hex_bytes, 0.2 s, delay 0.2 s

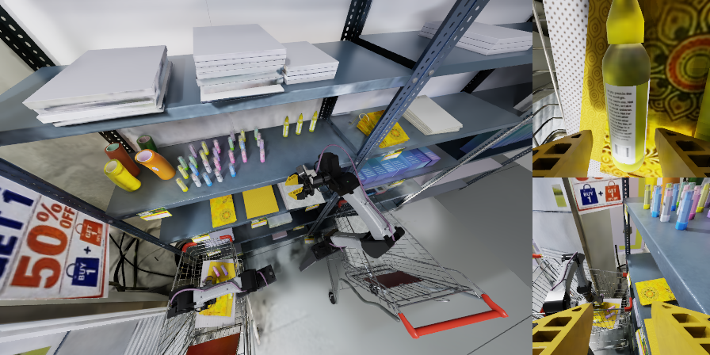R 96 553 358, -96 22 -19, -19 2 98, 46. L -383 1311 -7, -20 98 4, 96 18 21, 50. Camera 970, 0 80 60, 100 0 0

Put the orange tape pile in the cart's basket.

80080080080080080082E80F81B7787BD7F67F6784
